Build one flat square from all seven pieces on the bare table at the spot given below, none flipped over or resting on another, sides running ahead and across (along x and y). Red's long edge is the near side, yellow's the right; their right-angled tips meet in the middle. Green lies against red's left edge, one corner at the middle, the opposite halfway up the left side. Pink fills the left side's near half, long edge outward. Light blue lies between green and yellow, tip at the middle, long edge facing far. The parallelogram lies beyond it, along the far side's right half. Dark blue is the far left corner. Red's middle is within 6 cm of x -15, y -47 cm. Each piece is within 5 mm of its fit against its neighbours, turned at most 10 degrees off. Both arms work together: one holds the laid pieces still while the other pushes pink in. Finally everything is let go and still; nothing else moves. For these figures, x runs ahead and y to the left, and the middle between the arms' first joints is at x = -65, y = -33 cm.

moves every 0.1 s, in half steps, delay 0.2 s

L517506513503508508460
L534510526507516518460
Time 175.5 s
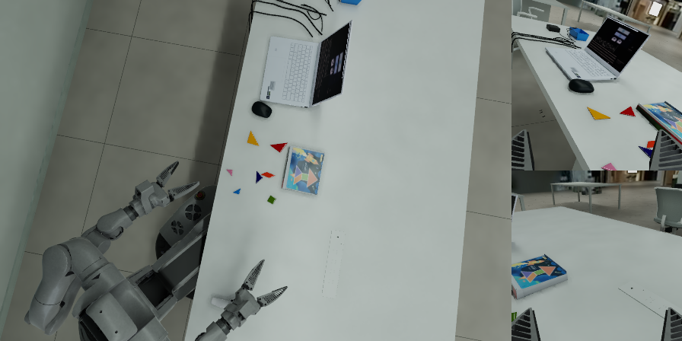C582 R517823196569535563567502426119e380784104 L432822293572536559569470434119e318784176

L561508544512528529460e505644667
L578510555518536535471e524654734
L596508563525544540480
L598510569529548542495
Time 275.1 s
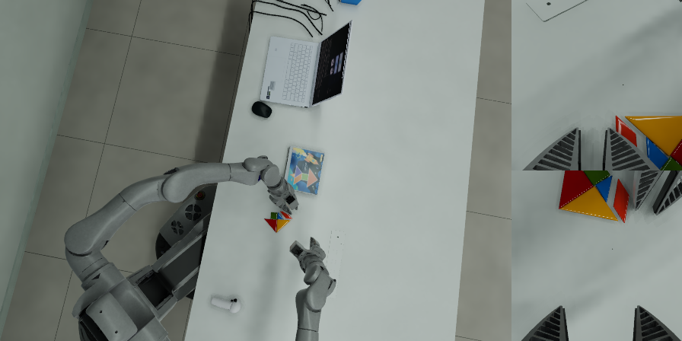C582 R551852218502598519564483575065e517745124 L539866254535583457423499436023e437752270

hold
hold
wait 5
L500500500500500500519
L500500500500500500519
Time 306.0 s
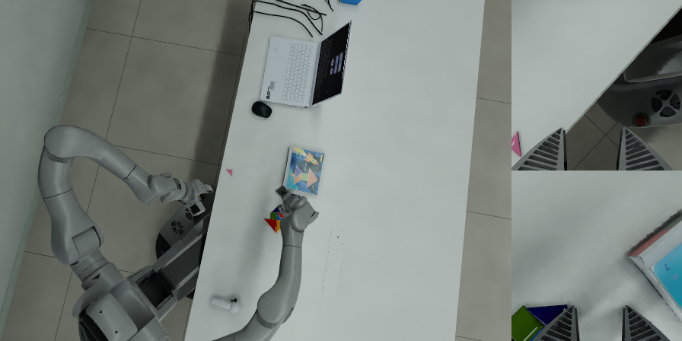C582 R531869264489599509576503565043e512760179 L445852271520598501416518450052e374709298

hold
R500500500500500500508
R500500500500500500508
R500500500500500500505
hold
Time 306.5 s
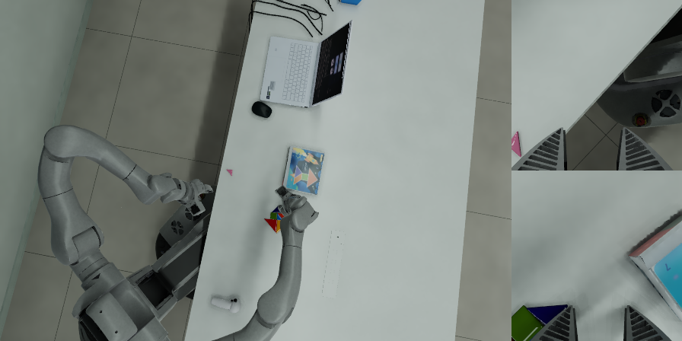C582 R531869264489599509576503565049e512760179 L445852271520598501416518450052e374709298

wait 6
R500500500500500500507
R500500500500500500507
hold
hold
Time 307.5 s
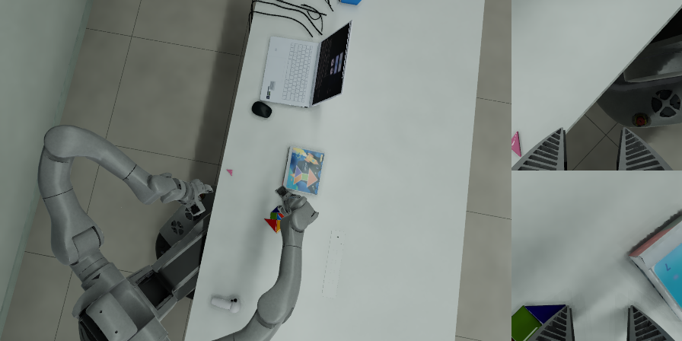C582 R531869264489599509576503565055e512760179 L445852271520598501416518450052e374709298

hold
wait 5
R500482500500500500462 L517500517500498504478
R500464500500500500462 L532498532497494508478
R511458481502498498480 L554514558497490514489
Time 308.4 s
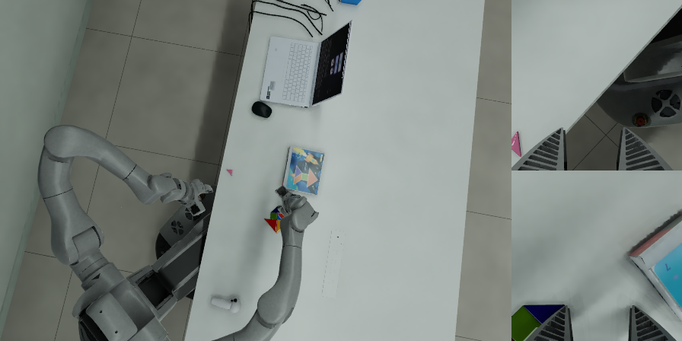C582 R531868264489599509576503565047e512759178 L446851272520598501416518449047e375709297

R523462459504496496500 L571528575497486520500
R543464427504496494500 L579548581497486522500
R557464404505494492500 L579560579496486524500
R564462390507492490500 L558558560497488520500
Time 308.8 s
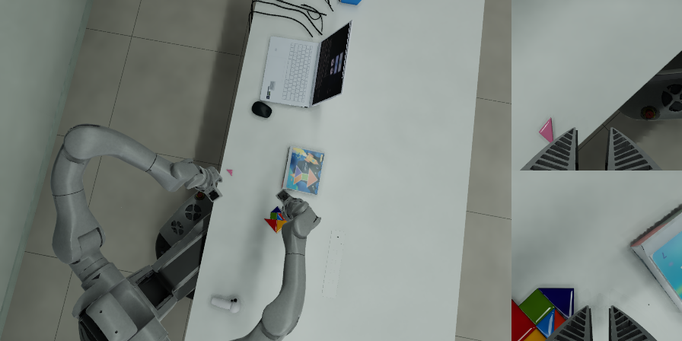C582 R534861256490599510574500567016e517753167 L461854288509600501419508441029e392710295

R564460386509490491500e516480357 L543552541499492514500
R566464384511490491500e502492354 L523544518499498508500
R560472382509492493500 L510538505
R556480386507492492500 L500524498
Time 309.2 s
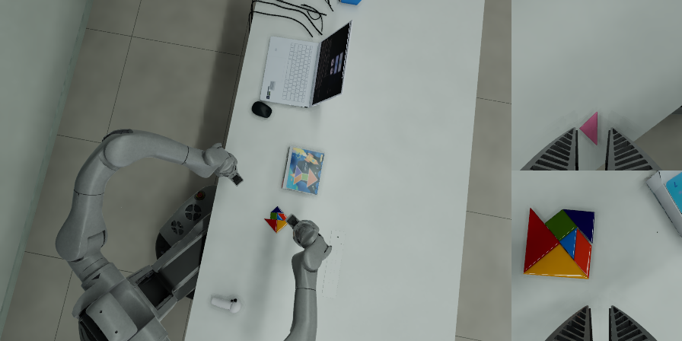C582 R547854234497599515569491572016e520748143 L470864298499600500423499436029e409718292

R551480395509492493500 L502510498
R540488416506494494500 L504502500
R530496436504496496500
R514500467
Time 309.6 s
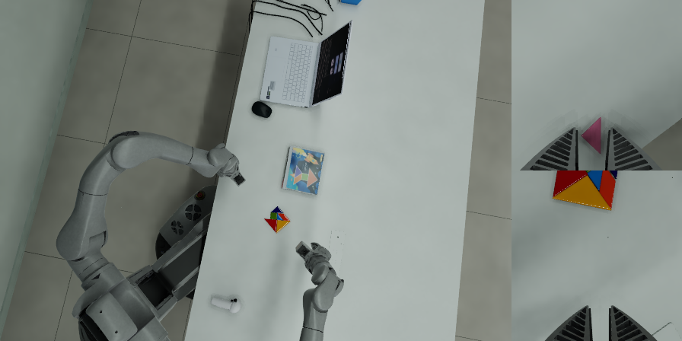C582 R557852213501598519564485575016e517748123 L470867297498600500423498436029e411721292

R501500486
R496500496
R496502498
R496502498
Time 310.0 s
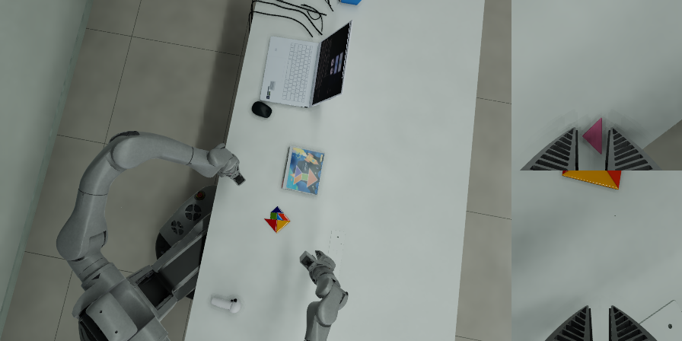C582 R559851210502598520563483575016e515749118 L470867297498600500423498436029e412721292

R498502498
hold
Re498508496
Re498508496
hold
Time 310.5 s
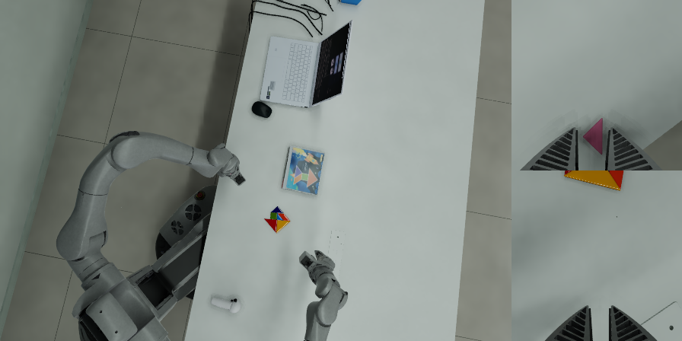C582 R559852209502598520563483576016e514749118 L471867297498600500423498437029e412721292

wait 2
L498504502
L498508504
L498510504
L498508502
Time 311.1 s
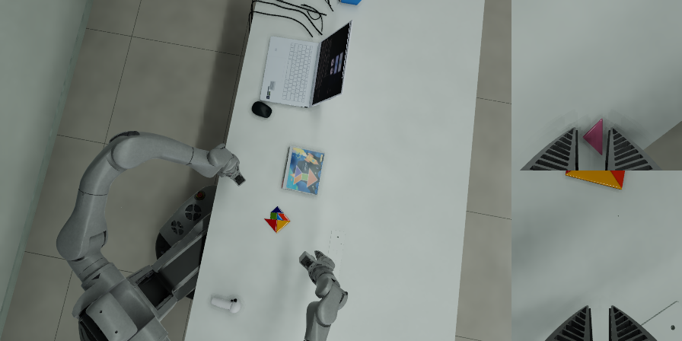C582 R559852209502598520563484576016e514750118 L471867297498600500423498437029e412721292

L496506502
L498506502
L498504502
L498504502
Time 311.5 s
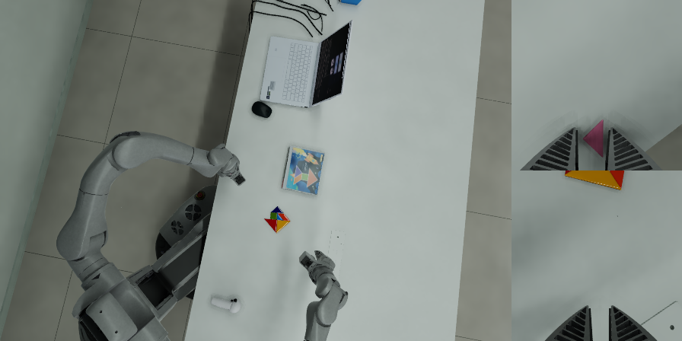C582 R559852209502598520563483576016e514750118 L471868298498600500423498437029e412722292

L498502502
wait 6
L500500500500498500495
L500500500500498500495
L498500500500500500495
L498500498500500500495
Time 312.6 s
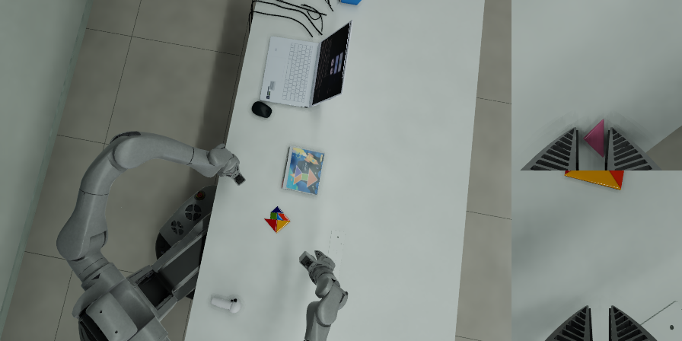C582 R559852209502598520563483576016e514750118 L471869298498600500423499437024e412722292

L500500498500500500495
L500500500500498500495
L500500500500498500495
L500500498498500500495
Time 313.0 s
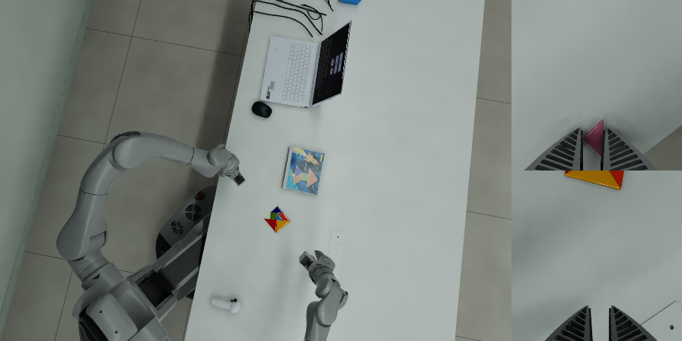C582 R559852209502598520563483576016e514750118 L470869298498600500423499437019e412722292

L500500498498500500495
L498482498500500500507
L498464500
L515464483500518500500
